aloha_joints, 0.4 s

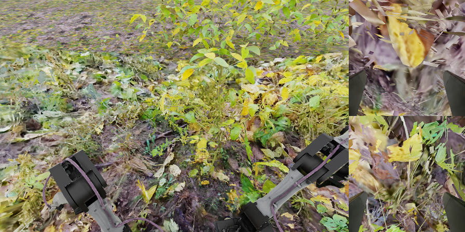R joints -70 122 107 -82 26 102, 92 -612 228, -45 -4 -89, -16 99 3, 87. L joints 36 102 50 -37 -15 -82, 217 398 104, -13 22 -97, 88 47 -2, 87. Camera -197 80 987, 71 -10 -69, -14 -99 0
[0.620, 1.787, 0.877, -0.639, -0.259, -1.436, 1.00, -1.224, 2.134, 1.873, -1.437, 0.455, 1.782, 1.00]

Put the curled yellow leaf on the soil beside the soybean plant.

[0.620, 1.788, 0.877, -0.639, -0.259, -1.436, 1.00, -1.234, 2.145, 1.878, -1.436, 0.474, 1.794, 1.00]
